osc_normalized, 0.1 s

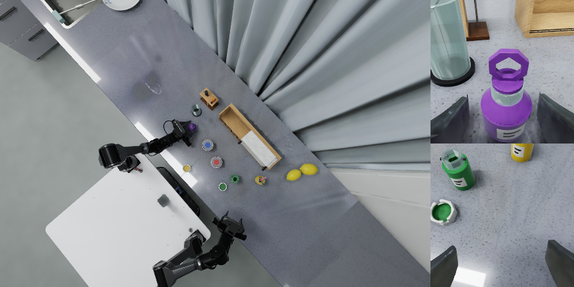R 261 -298 140, 63 22 -74, 33 -95 0, 69. L 404 193 20, 91 -13 -39, -12 -99 5, 60. Camera 358 -55 1299, 6 7 -100, 75 -66 0

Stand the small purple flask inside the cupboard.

[0.000, 0.000, 0.000, 0.000, 0.000, 0.000, -0.34, -0.004, -0.002, 0.000, 0.001, -0.006, 0.082, -0.15]
